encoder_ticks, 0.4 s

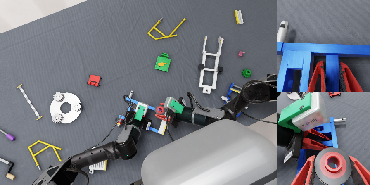R joints -8 134 -30 -95 -69 69, 288 -67 102, 58 58 -57, 63 -76 -14, 43. L joints 5 152 -52 83 69 -55, 331 -2 22, 47 -51 -72, -73 -68 0, 16. Camera 217 68 923, 21 -10 -97, -44 -90 0
1958,3573,1704,962,1262,2832,43,2104,3773,1456,2987,2836,1418,16

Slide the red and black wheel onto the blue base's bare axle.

2023,3565,1668,1035,1295,2880,0,2103,3773,1457,2991,2834,1417,0
